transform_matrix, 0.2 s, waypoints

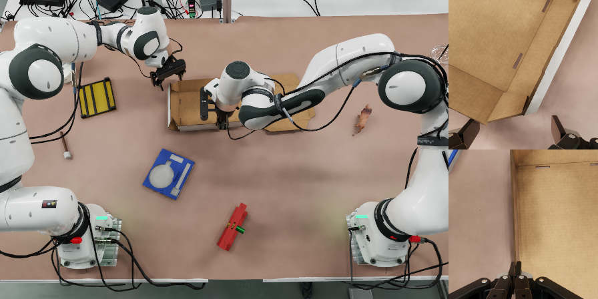R 388 47 48, -2 21 -98, 100 4 -1, 4. L 589 260 23, -19 -4 -98, -51 86 7, 89. Camera -91 14 1037, 34 1 -94, 0 -100 -1
right matrix: -0.035 0.999 -0.016 0.388 0.977 0.038 0.212 0.047 0.212 -0.008 -0.977 0.048; gripper: 0.004
left matrix: -0.836 -0.514 -0.193 0.589 -0.516 0.855 -0.040 0.260 0.186 0.066 -0.980 0.023; gripper: 0.089

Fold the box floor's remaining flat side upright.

right matrix: -0.031 0.999 -0.008 0.390 0.977 0.032 0.211 0.046 0.211 -0.001 -0.977 0.047; gripper: 0.000
left matrix: -0.842 -0.524 -0.130 0.565 -0.520 0.852 -0.062 0.259 0.143 0.016 -0.990 0.030
